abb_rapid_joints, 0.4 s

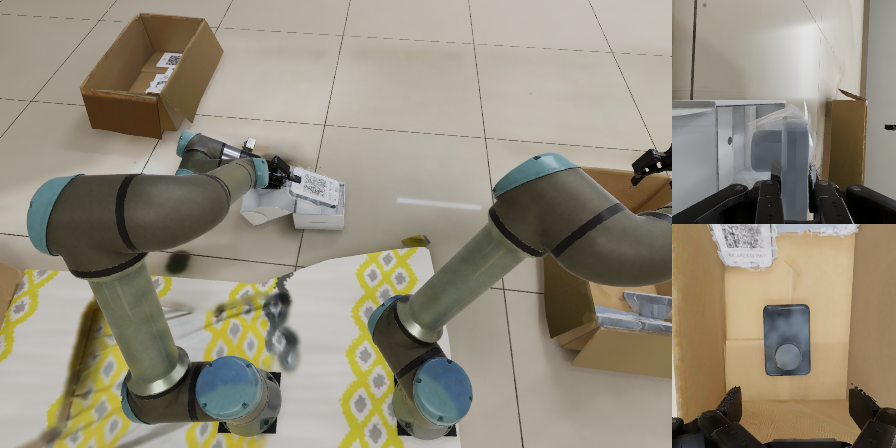R joints 29 -58 56 -88 -90 -53, 467 -770 272, 0 0 -100, 11 99 0, 88. L joints 92 -64 105 -123 -153 190, 563 128 155, -3 -89 -45, -1 -45 89, 21. Camera -126 -11 1005, 54 2 -84, 2 -100 -1
T_ROB_R: MoveAbsJ [29.0,-57.9,55.9,-88.4,-90.3,-53.5], vmax, fine, tool0;
T_ROB_R: g_MoveTo 87.6;
T_ROB_L: MoveAbsJ [92.1,-64.4,105.4,-123.3,-152.9,189.7], vmax, fine, tool0;
T_ROB_L: g_MoveTo 21.2;

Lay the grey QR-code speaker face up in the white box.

T_ROB_R: g_MoveTo 87.4;
T_ROB_L: MoveAbsJ [91.6,-61.6,106.6,-127.8,-153.8,188.8], vmax, fine, tool0;
T_ROB_L: g_MoveTo 0.0;
